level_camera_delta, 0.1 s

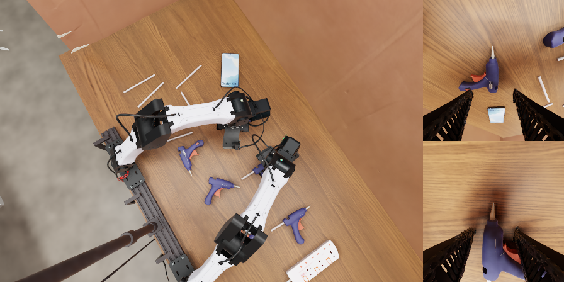R 237 983 122, 12 98 17, 57 7 -82, 62. L 82 916 258, -2 99 13, -100 -2 7, 63. Camera 999, 1 98 21, 100 -1 0

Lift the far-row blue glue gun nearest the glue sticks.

R509478506501500499501 L500500500500500500499
